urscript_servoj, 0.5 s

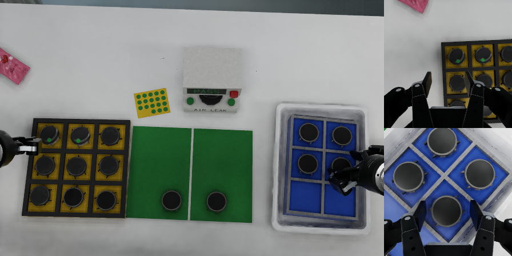R joints 62 -43 -20 63 79 -11 -19, 399 -320 67, 33 27 -90, 64 -77 1, 64. L joints -51 59 -16 -80 -105 39 -22, 390 383 125, 37 0 -93, 0 -100 0, 57. Camera 155 0 1101, 28 2 -96, 7 -100 0
servoj([1.0857, -0.7539, -0.3424, 1.0918, 1.3702, -0.1882, -0.3357]) # right
rq_move(68) # right
servoj([-0.8903, 1.0302, -0.2843, -1.3969, -1.8310, 0.6876, -0.3852]) # left
rq_move(88) # left

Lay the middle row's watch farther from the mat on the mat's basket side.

servoj([1.0706, -0.7409, -0.3424, 1.0689, 1.3715, -0.1721, -0.3484]) # right
rq_move(173) # right
